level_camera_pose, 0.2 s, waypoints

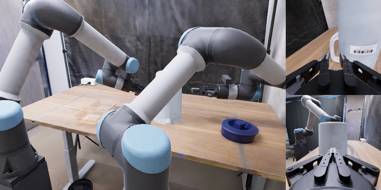R 273 314 939, -99 0 17, 17 0 99, 1. L 30 358 1046, 93 35 13, 8 16 -98, 28. Camera 486, 0 34 94, 100 0 0
R568578485401500517517500599001 L508590511593535513508516402028

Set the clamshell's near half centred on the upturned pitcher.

R568579485401500517517500599000 L489597486573564524509526404028
